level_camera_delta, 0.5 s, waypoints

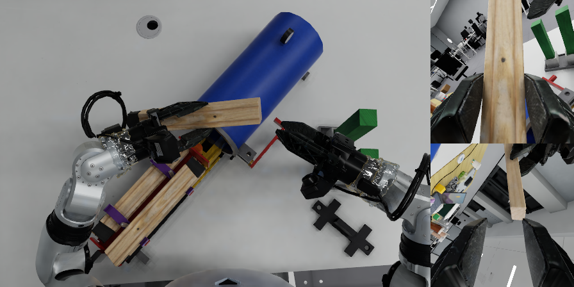R 103 555 149, -85 2 52, -35 -77 -54, 33. L -17 569 173, 90 14 42, 26 58 -77, 35. Camera 839, 0 97 23, 100 0 0

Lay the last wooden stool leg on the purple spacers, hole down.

R495545510435512535501 L389515467450458480486
